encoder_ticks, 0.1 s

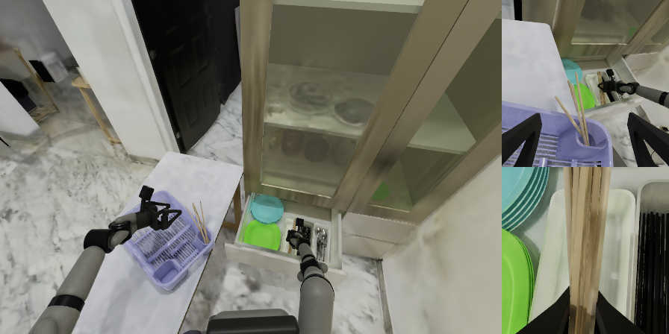R joints -24 11 -15 -31 40 14 -2, 541 -272 -299, 60 2 -80, -21 -96 -18, 14. L joints -115 86 -104 -98 99 25 -45, 393 270 262, 58 -69 -44, -59 -72 36, 75. Camera -59 7 986, 67 -3 -74, -4 -100 0
1774,2168,1877,1696,2500,2204,2024,14,741,3030,865,933,3169,2334,1538,75

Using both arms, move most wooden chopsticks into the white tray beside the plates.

1778,2168,1873,1692,2501,2200,2018,27,741,3030,865,933,3169,2334,1538,75
